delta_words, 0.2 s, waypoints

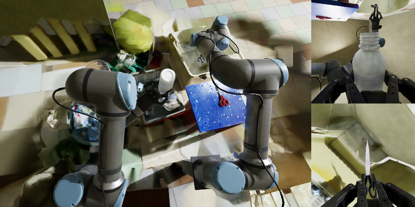R 401 966 734, 0 100 0, 95 0 -31, 19. L 78 691 336, 76 -20 61, -63 0 78, 68. Camera 1333, 3 95 32, 100 -3 0

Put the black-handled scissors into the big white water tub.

R down 53 tipaway 0 close 19 L right 0 close 41
